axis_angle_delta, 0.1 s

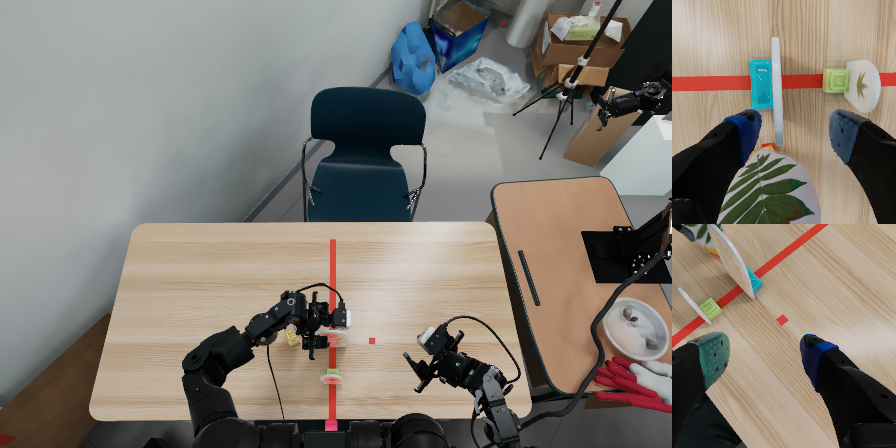R 216 -203 255, 51 56 -65, 73 -69 -1, 45. L 273 -3 157, -7 -38 -92, -100 4 6, 45. Camera 1 -19 1253, 48 -1 -88, -2 -100 0

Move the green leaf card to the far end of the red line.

right position: 0.0 0.0 0.0; gripper: 4.6
left position: 0.5 0.3 1.1; rotation: -0.33 -0.93 0.16 1.1; gripper: 4.6
